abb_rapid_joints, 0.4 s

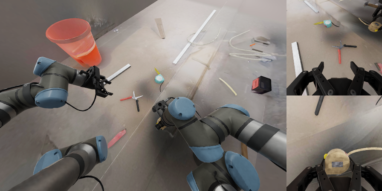R joints 119 -105 142 -126 -89 -7, 196 -124 52, -1 0 -100, 58 -81 0, 72. L joints -71 -77 -136 -58 57 92, 403 226 130, 16 -55 -82, -96 -30 0, 87. Camera 123 1 620, 43 1 -90, 1 -100 -1
T_ROB_R: MoveAbsJ [118.7,-105.0,142.2,-125.5,-89.4,-7.1], vmax, fine, tool0;
T_ROB_R: g_MoveTo 72.1;
T_ROB_L: MoveAbsJ [-70.9,-76.6,-135.8,-58.2,56.5,91.7], vmax, fine, tool0;
T_ROB_L: g_MoveTo 87.5;

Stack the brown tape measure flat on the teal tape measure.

T_ROB_R: MoveAbsJ [111.6,-90.1,125.8,-124.1,-89.4,-8.2], vmax, fine, tool0;
T_ROB_R: g_MoveTo 32.2;
T_ROB_L: g_MoveTo 87.6;
